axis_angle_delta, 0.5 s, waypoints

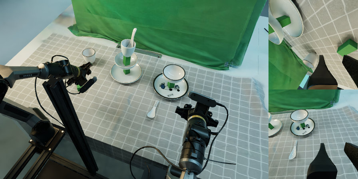R 231 -284 218, 81 4 -58, 1 -100 -6, 45. L 294 253 115, 60 9 -80, -71 52 -47, 44. Camera -255 -230 875, 58 23 -78, 38 -92 0

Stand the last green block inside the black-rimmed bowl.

right position: 0.0 0.0 0.0; gripper: 4.6
left position: -3.2 2.9 -3.6; rotation: 0.80 0.40 -0.46 33.3; gripper: 4.4
